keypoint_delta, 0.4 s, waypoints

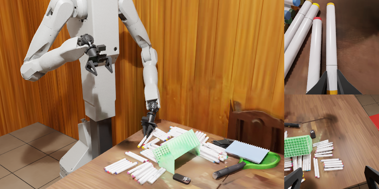R -198 398 1427, 49 63 -61, -79 2 -62, 89. L 25 905 1679, -26 72 -64, -93 0 37, 13. Base. Head 8 66. Camera 920, 0 34 94, 100 0 0

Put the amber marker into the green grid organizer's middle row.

R500500500500500500500500500 L497494498512501495487501505 B500500500
